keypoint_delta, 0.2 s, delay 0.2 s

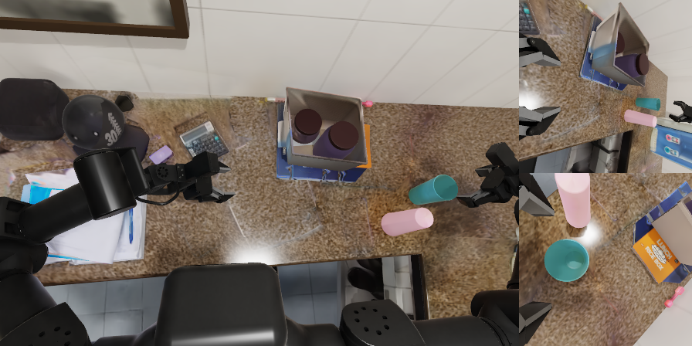R 698 779 205, -22 95 21, 69 0 73, 106. L -3 750 189, 75 64 16, 21 0 -98, 60. Camera 992, 10 96 28, 99 -11 0

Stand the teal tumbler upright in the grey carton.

R496543506503500502497501496 L500500500499500504501500496
